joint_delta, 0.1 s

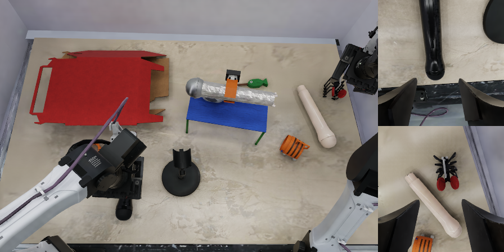R joints -22 123 116 -52 -3 4, 491 -478 139, 51 -15 -85, -39 -92 -7, 70. L joints -40 76 57 -61 -6 -37, 166 159 100, 19 -4 -98, -5 -100 3, 65. Camera 13 10 862, 41 -3 -91, 0 -100 3

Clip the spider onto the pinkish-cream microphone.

R498532542456525467501 L502499493495480495501
